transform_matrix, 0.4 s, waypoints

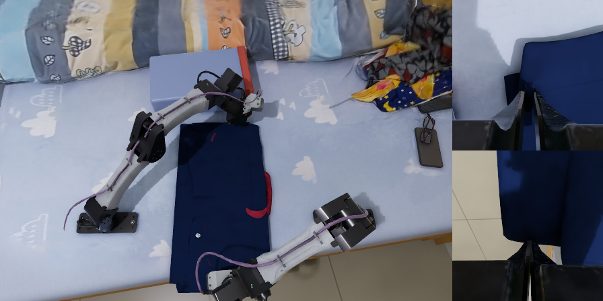R -187 -88 21, -2 9 -100, 100 9 -1, 0. L 370 -79 50, -7 -69 -72, -99 10 0, 9. Camera -209 -21 983, 44 1 -90, -1 -100 -2
right matrix: -0.090 0.996 -0.016 -0.187 0.992 0.091 0.087 -0.088 0.088 -0.008 -0.996 0.021; gripper: 0.000
left matrix: -0.074 -0.995 -0.068 0.370 -0.717 0.100 -0.690 -0.079 0.693 -0.002 -0.721 0.050; gripper: 0.009

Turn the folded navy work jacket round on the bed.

right matrix: -0.089 0.996 -0.010 -0.187 0.991 0.089 0.100 -0.085 0.100 -0.001 -0.995 0.020
left matrix: -0.070 -0.995 -0.070 0.369 -0.717 0.099 -0.690 -0.079 0.693 0.002 -0.720 0.049; gripper: 0.000
